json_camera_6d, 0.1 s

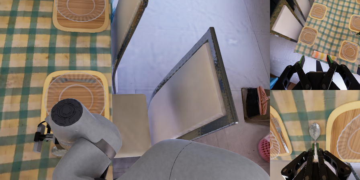R -199 206 797, -16 47 87, -4 -88 47, 11. L -596 439 227, -31 -6 95, 91 -32 27, 87. Camera 859, 15 -40 -91
{"right": {"position": [-0.199, 0.206, 0.797], "rotation": [-0.987, -0.039, -0.156, -0.039, -0.884, 0.466], "gripper": 0.011}, "left": {"position": [-0.596, 0.439, 0.227], "rotation": [-0.285, -0.945, -0.157, 0.907, -0.319, 0.274], "gripper": 0.087}}

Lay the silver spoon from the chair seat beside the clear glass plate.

{"right": {"position": [-0.211, 0.181, 0.803], "rotation": [-0.982, -0.023, -0.186, -0.061, -0.898, 0.436], "gripper": 0.000}, "left": {"position": [-0.596, 0.439, 0.227], "rotation": [-0.285, -0.945, -0.157, 0.907, -0.319, 0.274], "gripper": 0.087}}
